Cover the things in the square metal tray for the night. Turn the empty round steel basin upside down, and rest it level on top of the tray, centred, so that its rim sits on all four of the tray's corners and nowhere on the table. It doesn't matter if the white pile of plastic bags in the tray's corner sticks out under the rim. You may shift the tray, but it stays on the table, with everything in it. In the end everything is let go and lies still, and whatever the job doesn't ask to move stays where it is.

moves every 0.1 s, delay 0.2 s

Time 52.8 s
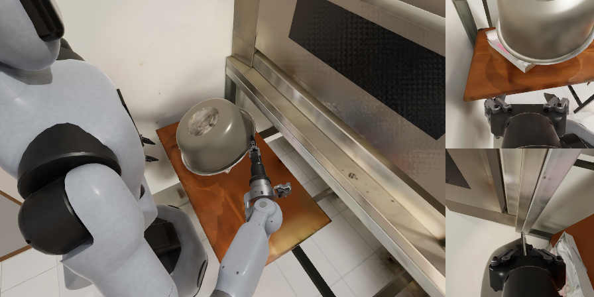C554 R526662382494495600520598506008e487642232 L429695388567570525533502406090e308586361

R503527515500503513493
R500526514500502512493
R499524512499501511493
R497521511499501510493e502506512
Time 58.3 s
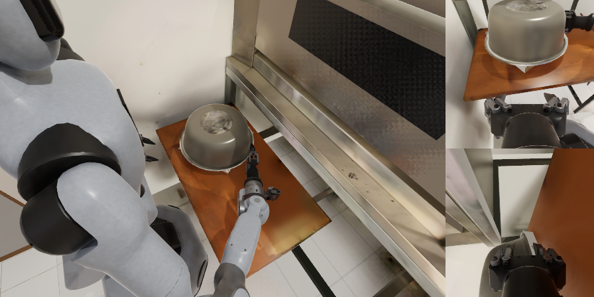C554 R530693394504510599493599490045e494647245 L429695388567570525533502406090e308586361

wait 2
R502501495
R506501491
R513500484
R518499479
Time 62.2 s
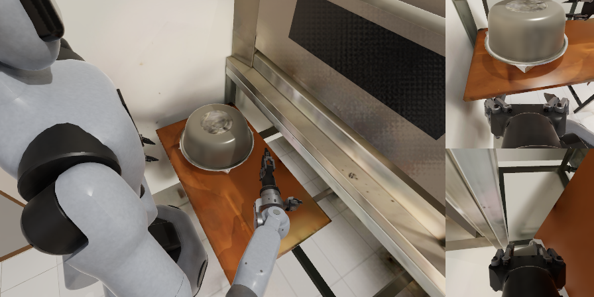C554 R541681379503511599493599490045e498635234 L429695388567570525533502406090e308586361

done
